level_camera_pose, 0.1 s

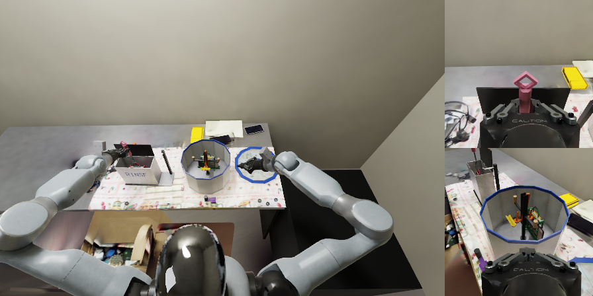R 69 908 623, -65 64 40, 52 -1 86, 0. L -530 853 703, 4 60 80, 100 -1 -4, 20. Camera 1164, -1 77 64, 100 2 0
R517727406435564540552499586000 L367713426504560580600499496020

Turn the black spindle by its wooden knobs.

L367700427504559581600500496000
